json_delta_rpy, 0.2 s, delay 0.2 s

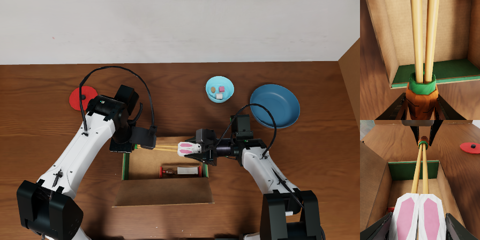R 307 -73 149, 8 95 -31, 100 -9 -1, 45. L 326 124 145, -3 -3 -100, -100 10 3, 23. Camera 78 -32 896, 41 -2 -91, -2 -100 1

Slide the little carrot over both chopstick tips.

{"right": {"grip": 0.38}, "left": {"position": {"x": -0.1, "y": 0.8, "z": 0.0}, "rotation": {"roll": 0.2, "pitch": 0.1, "yaw": 0.0}, "grip": 0.50}}
